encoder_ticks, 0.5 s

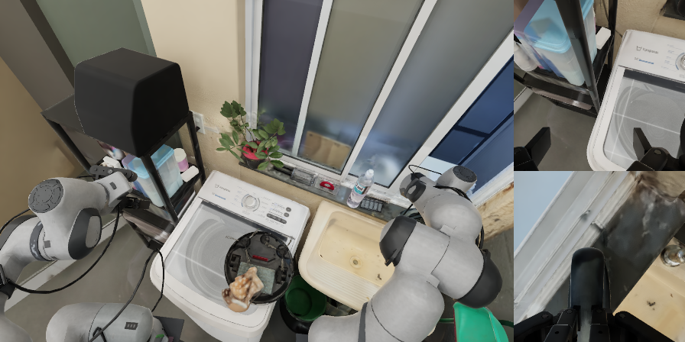R joints -25 24 -12 -105 5 141 33, 568 -745 377, 17 -15 -97, -95 -30 -12, 12. L joints 4 -65 5 -162 1 127 8, 350 377 587, 50 0 -87, -4 -100 -2, 88. Camera -51 -57 1315, 63 4 -78, 10 -99 3
1762,2321,1917,857,2107,3652,2427,12,2093,1311,2105,204,2061,3490,2143,88

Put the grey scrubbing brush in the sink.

1763,2303,1915,866,2102,3609,2429,0,2093,1311,2105,204,2061,3490,2143,88
